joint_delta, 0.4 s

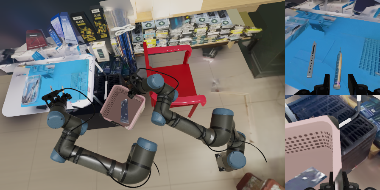R joints -25 -122 -29 -82 89 12, 466 293 577, 30 55 -78, 81 -58 -10, 12. L joints -25 -77 -82 -65 58 28, 463 718 649, 75 32 -57, 38 -92 -2, 31. Camera -21 171 1516, 43 4 -90, -10 -99 -9

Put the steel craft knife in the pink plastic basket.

R500500500500500500488 L519427531568491473501
